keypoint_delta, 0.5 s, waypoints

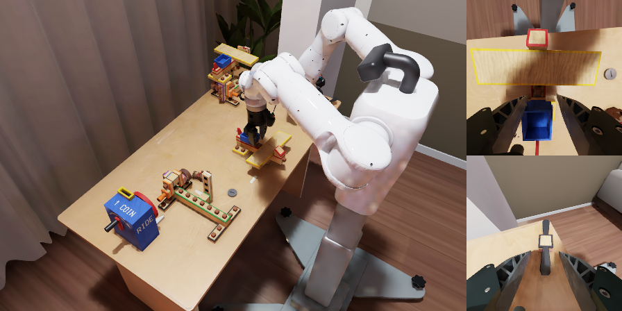R 416 987 1330, 57 71 41, 58 0 -81, 50. L 94 939 1018, 8 99 -8, -63 -1 -78, 49. Camera 1036, 0 71 70, 100 0 0

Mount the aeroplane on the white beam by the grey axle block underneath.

R500500499502500497497500504 L504503503499501497506500503
